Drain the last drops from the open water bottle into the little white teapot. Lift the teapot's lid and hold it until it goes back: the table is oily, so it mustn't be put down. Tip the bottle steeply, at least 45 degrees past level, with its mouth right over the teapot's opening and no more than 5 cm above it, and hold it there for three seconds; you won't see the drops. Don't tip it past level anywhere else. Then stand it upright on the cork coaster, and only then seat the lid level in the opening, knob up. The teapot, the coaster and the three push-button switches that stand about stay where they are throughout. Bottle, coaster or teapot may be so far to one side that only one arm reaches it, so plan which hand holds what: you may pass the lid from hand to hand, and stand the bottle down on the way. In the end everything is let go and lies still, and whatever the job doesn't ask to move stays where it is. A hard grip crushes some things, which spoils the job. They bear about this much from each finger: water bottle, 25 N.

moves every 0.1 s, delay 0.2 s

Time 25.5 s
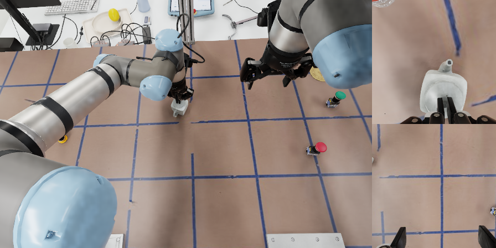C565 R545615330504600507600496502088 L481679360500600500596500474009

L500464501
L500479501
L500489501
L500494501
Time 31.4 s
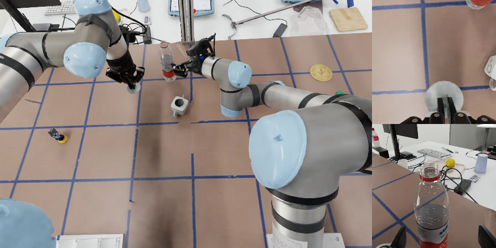C565 R478661399431539561567501574088 L441651359500600500600500498008

R497503498
R499502499
hold
hold
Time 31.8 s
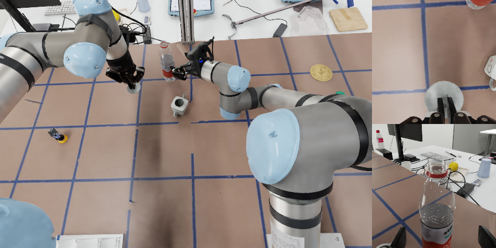C565 R477662398430537561566500575088 L441651359500600500600500498008

hold
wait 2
R492505507
R473515523
R454525538
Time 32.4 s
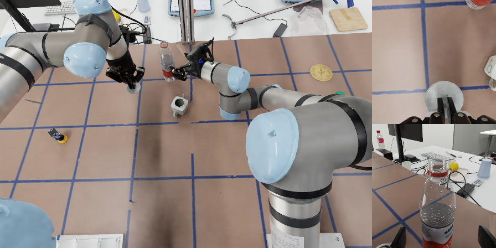C565 R477662398430537561566500575088 L441651359500600500600500498008

R449528540
R459522532
R473515520
R485508511
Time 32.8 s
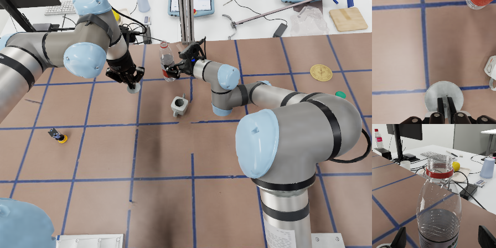C565 R469667405430537561566500575088 L441651359500600500600500498008

R493503505
R496501503
R498500502
hold
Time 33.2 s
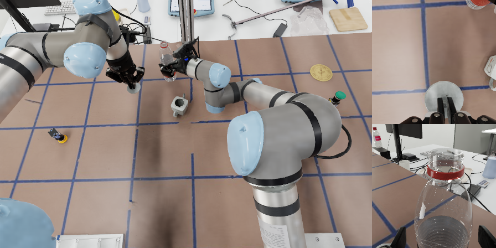C565 R464670409430537561566500575088 L441651359500600500600500498008

hold
hold
hold
hold
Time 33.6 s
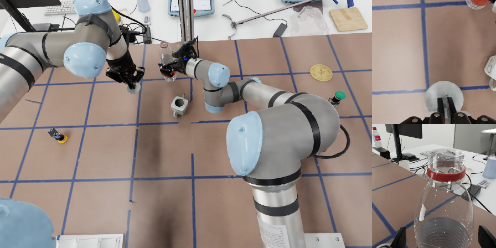C565 R463670409430537561566500575088 L441651359500600500600500498008

R501499499500500500481
R501499499500500500481
R501499499500500500481
hold
R500497500500500500480
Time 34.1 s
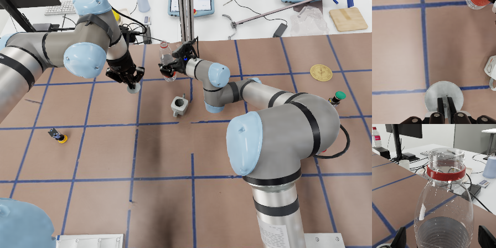C565 R464670409430537561566500575084 L441651359500600500600500498008

R500497500500500500492
R500498501500500500492
R500499500500500500492
hold
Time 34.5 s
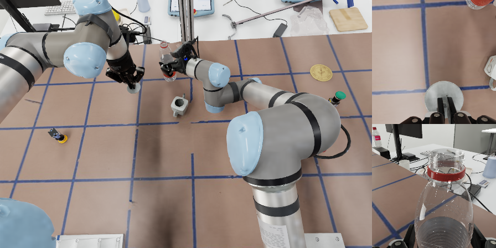C565 R464670409430537561566500575066 L441651359500600500600500498008

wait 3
R500483500
R500465500
R504454496505498495500
R509448492510496490500
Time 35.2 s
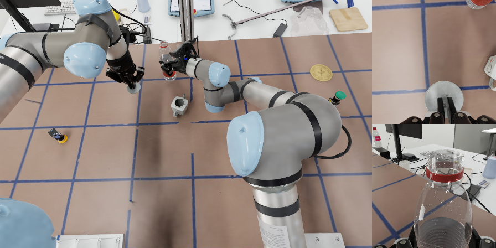C565 R464668409430537561566500575061 L441651359500600500600500498008

R514447488514495485500
R517448485517494482500
R514461488514495485500
R510474491510497490500
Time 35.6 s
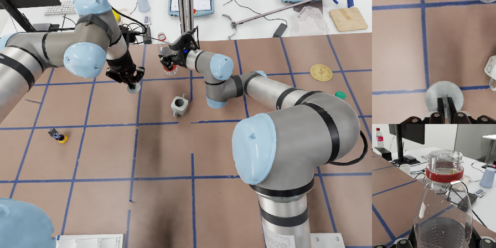C565 R465656407431538562563491577061 L441651359500600500600500498008

R506486495505498494500
R503493497503499497500
R501497499
hold
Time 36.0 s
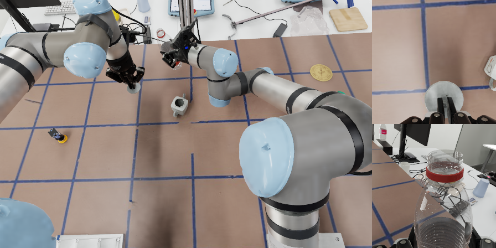C565 R468649405433539563559477577061 L441651359500600500600500498008

hold
hold
hold
R501502499
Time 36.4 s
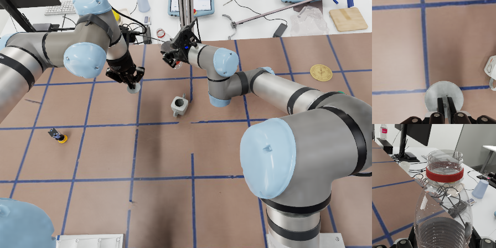C565 R468648405433539563559476577061 L441651359500600500600500498008

R503505498503499497500
R507511496507498494500
R511518494512496489500
R516525491517494485500
R520532487521492481500
R523538484525491477500
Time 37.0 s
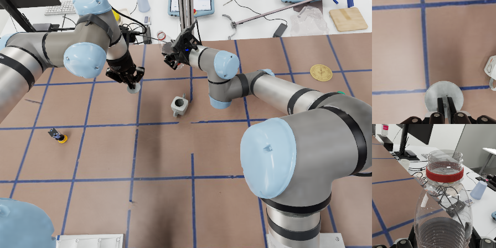C565 R470650404434538564556469577061 L441651359500600500600500498008

R526541480528490473500
R529543477530490471500
R531543474531490469500
R532542472531490468500
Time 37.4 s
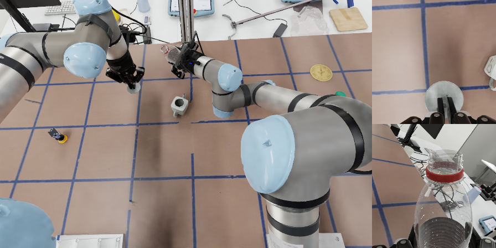C565 R476659399436537568540441570061 L441651359500600500600500498008

R531539470531490468500
R530536469529491468500
R528532469527491469500
R526528471525492472500
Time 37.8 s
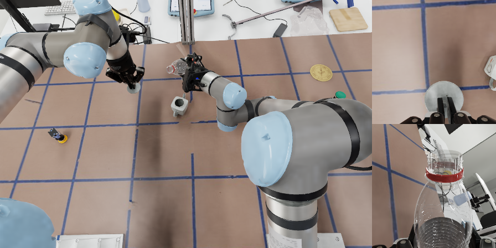C565 R482667394439535571519419556061 L441651359500600500600500498008

R523524474521493475500
R519519478517495480500
R514514484513496485500
R509510489508498491500
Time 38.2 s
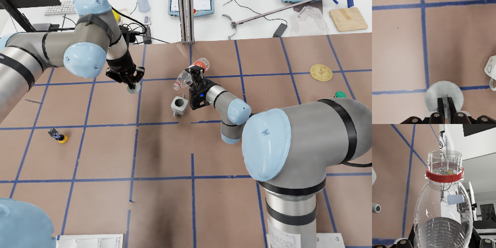C565 R489674386443533575492407536061 L441651359500600500600500498008

R505507494504499495500
R503505497502500497500
R501504499
R501503499
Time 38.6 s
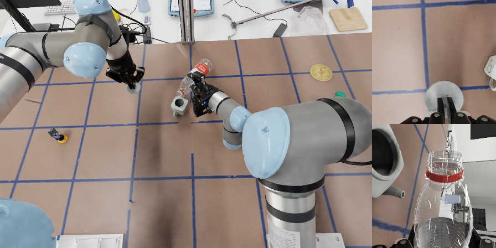C565 R491676384444532576485406529061 L441651359500600500600500498008

R500503499
R499502499
hold
hold
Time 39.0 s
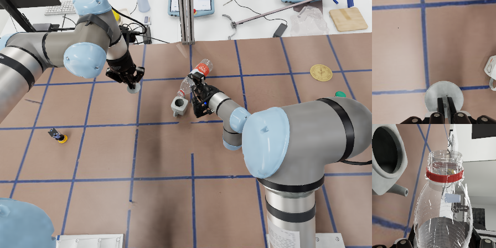C565 R492676383445533577484406529061 L441651359500600500600500498008

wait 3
R499494502505497496500
R498489503510495491500
R497484503516493486500
R496480503519492483500
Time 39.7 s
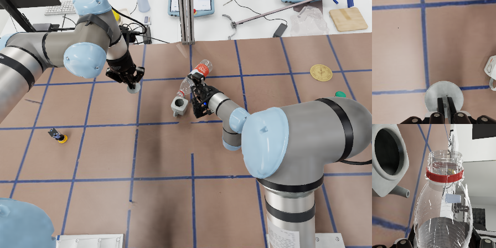C565 R491676383444533576483405528061 L441651359500600500600500498008

R495478502521492481500
R493478502522492481500
R491477500523492480500
R491477499523492480500
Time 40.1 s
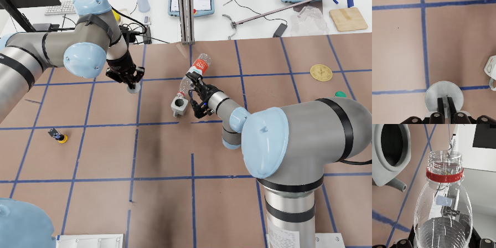C565 R490673384443529577469406513061 L441651359500600500600500498008

R490477498523493480500
R490478496523493480500
R489478495523494480500
R489479494523494480500
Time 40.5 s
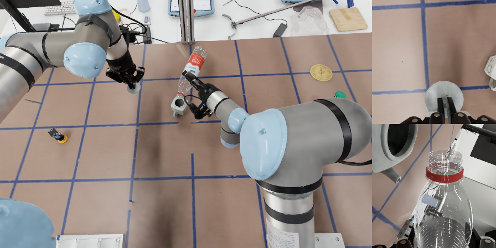C565 R488668384443524578454412493061 L441651359500600500600500498008

R488479492523494480500
R488480491523494479500
R487481490523495479500
R487482489523495479500
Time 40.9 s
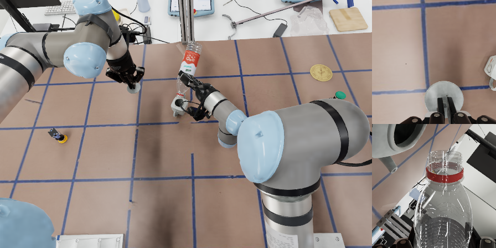C565 R485663382442518579439425473061 L441651359500600500600500498008

R489485491519497483500
R492489493514498488500
R494492495510498491500
R496494496507499494500
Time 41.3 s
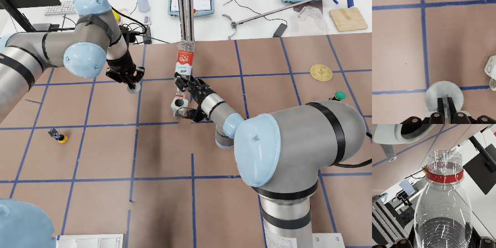C565 R482660380441514580431440460061 L441651359500600500600500498008

R497496497506499495500
R497496497505499496500
R498497497505499496500
R498497497505499496500
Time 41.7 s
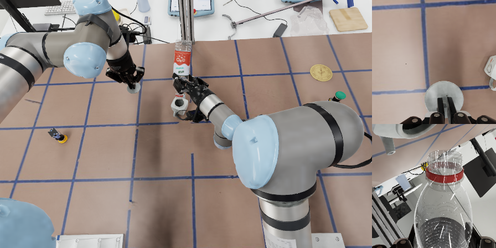C565 R481659378441512580428448455061 L441651359500600500600500498008

R498498497505500496500
R497498497505500496500
R497498498504500496500
R498498498503500497500
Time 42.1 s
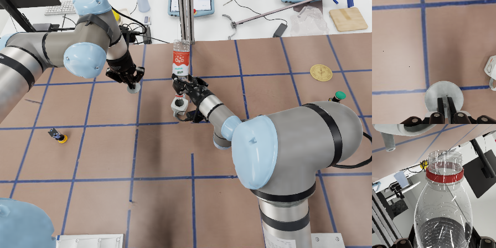C565 R480658378441511580427451453061 L441651359500600500600500498008

R499499499
hold
hold
hold
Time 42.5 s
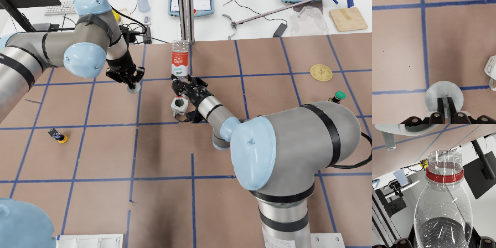C565 R480658377441510580425454452061 L441651359500600500600500498008

hold
hold
hold
hold
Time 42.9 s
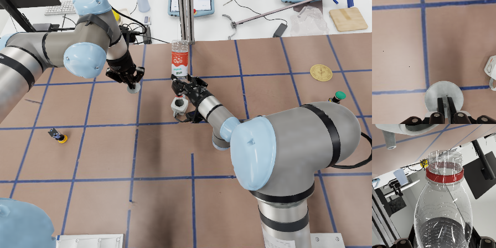C565 R480658377441510580425455451061 L441651359500600500600500498008

hold
hold
hold
hold
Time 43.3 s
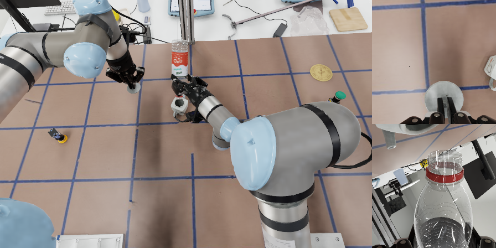C565 R480658377441510580425455451061 L441651359500600500600500498008

hold
hold
hold
hold
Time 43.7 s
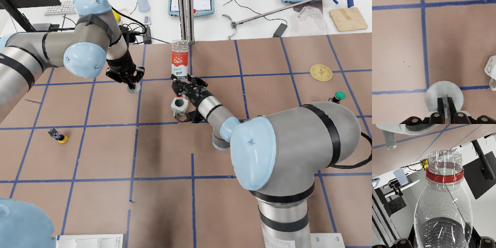C565 R480658377441510580425455451061 L441651359500600500600500498008

hold
hold
hold
hold
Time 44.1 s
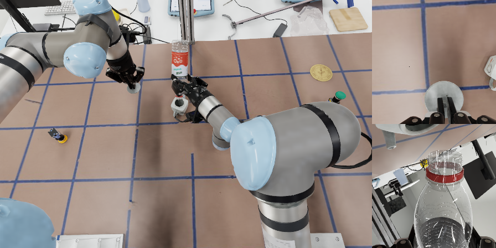C565 R480658377441510580425455451061 L441651359500600500600500498008

hold
hold
hold
hold
